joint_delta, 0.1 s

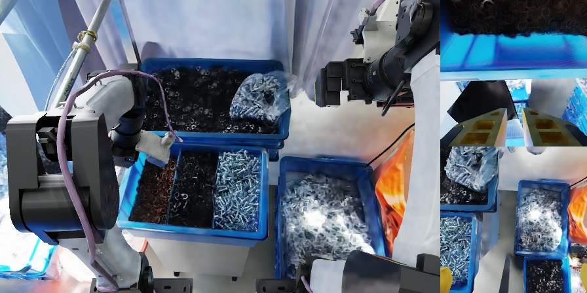R joints -13 76 98 -83 -5 -12, 272 -219 324, 48 -2 -88, 0 -100 2, 94. L joints 3 97 67 -60 -17 97, 289 234 91, -2 29 -96, -100 6 4, 12. Camera -87 9 710, 55 0 -83, 0 -100 0

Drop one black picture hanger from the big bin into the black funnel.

L484516546446533361499
